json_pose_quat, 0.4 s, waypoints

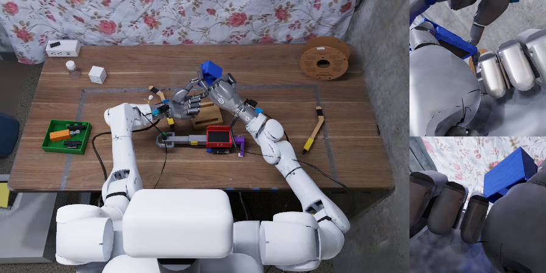R 639 -67 289, 100 8 -1, 5 -69 -72, 91, tips -68 -110 234, -68 -219 235, -23 -145 131, -4 -146 130, 13 -153 123. L 601 -31 258, 6 -71 71, 3 -71 -71, 63, tips -68 138 220, -71 216 218, -29 158 121, -10 158 117, 5 162 110. Camera -166 -42 1252, 50 1 -87, 1 -100 0
{"right": {"position": [0.639, -0.067, 0.289], "rotation": [0.300, -0.663, 0.251, -0.638], "gripper": 0.091, "thumb": [-0.068, -0.110, 0.234], "index": [-0.068, -0.219, 0.235], "middle": [-0.023, -0.145, 0.131], "ring": [-0.004, -0.146, 0.130], "little": [0.013, -0.153, 0.123]}, "left": {"position": [0.601, -0.031, 0.258], "rotation": [0.026, -0.023, 0.383, -0.923], "gripper": 0.063, "thumb": [-0.068, 0.138, 0.220], "index": [-0.071, 0.216, 0.218], "middle": [-0.029, 0.158, 0.121], "ring": [-0.010, 0.158, 0.117], "little": [0.005, 0.162, 0.110]}}

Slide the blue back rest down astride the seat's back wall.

{"right": {"position": [0.641, -0.066, 0.289], "gripper": 0.026, "thumb": [-0.063, -0.124, 0.237], "index": [-0.062, -0.207, 0.237]}, "left": {"position": [0.601, -0.031, 0.260], "rotation": [0.026, -0.023, 0.381, -0.924], "gripper": 0.021, "index": [-0.070, 0.215, 0.218]}}
